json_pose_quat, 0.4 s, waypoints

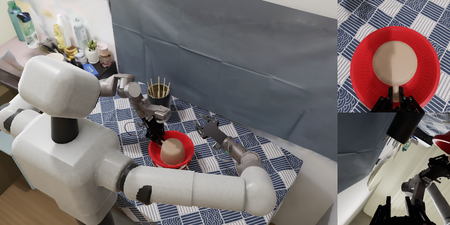R 426 -214 249, 32 95 6, -81 31 -50, 29. L 355 -86 111, -9 -57 -82, -99 17 0, 11. Camera -336 -506 1154, 60 33 -73, 49 -87 0
{"right": {"position": [0.426, -0.214, 0.249], "rotation": [0.682, -0.530, 0.434, 0.258], "gripper": 0.029}, "left": {"position": [0.355, -0.086, 0.111], "rotation": [0.229, 0.616, -0.728, 0.196], "gripper": 0.011}}

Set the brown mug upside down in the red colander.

{"right": {"position": [0.426, -0.213, 0.249], "rotation": [0.682, -0.530, 0.434, 0.257]}, "left": {"position": [0.355, -0.087, 0.105], "rotation": [0.236, 0.613, -0.728, 0.197], "gripper": 0.025}}
